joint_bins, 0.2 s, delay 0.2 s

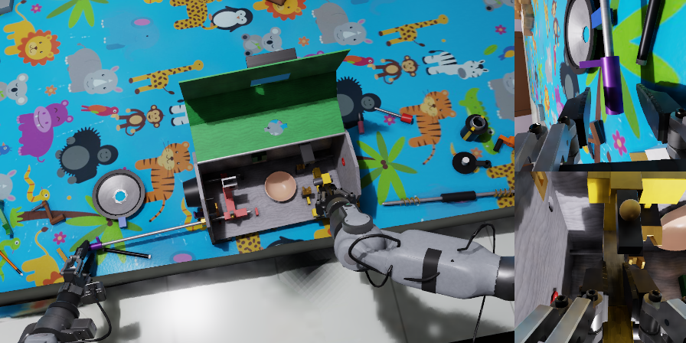R joints -24 47 -52 97 -95 5 -53, 521 -150 329, 70 3 -71, -4 100 0, 16. L joints 21 -31 84 -62 -4 -11 -42, 477 432 267, 85 -22 -48, -50 -3 -87, 40. Camera 105 84 1605, 35 -6 -93, -17 -99 0

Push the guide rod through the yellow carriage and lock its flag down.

128 128 128 128 128 128 128 0 128 128 128 128 128 128 128 0
